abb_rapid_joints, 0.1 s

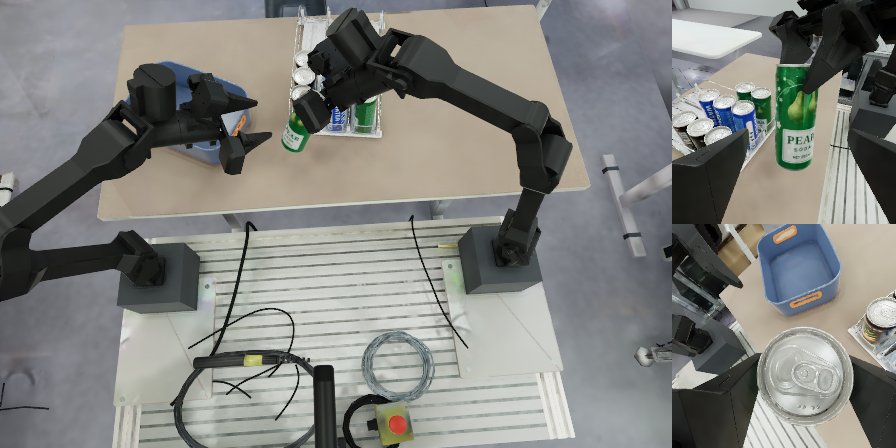R joints 58 104 109 -49 -11 18, 231 27 274, 21 69 -69, 75 -57 -35, 48. L joints -44 60 55 -18 24 9, 201 119 282, 32 -87 -37, -93 -36 3, 72. Camera -251 4 929, 35 -2 -94, -6 -100 0
T_ROB_R: MoveAbsJ [58.1,104.2,108.6,-49.0,-11.0,18.1], vmax, fine, tool0;
T_ROB_R: g_MoveTo 47.6;
T_ROB_L: MoveAbsJ [-44.2,60.5,55.1,-18.5,23.7,8.6], vmax, fine, tool0;
T_ROB_L: g_MoveTo 72.2;

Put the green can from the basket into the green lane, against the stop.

T_ROB_R: MoveAbsJ [58.1,104.1,108.7,-48.9,-11.3,18.3], vmax, fine, tool0;
T_ROB_R: g_MoveTo 3.6;
T_ROB_L: MoveAbsJ [-44.1,60.5,55.3,-18.5,23.2,8.4], vmax, fine, tool0;
T_ROB_L: g_MoveTo 72.4;
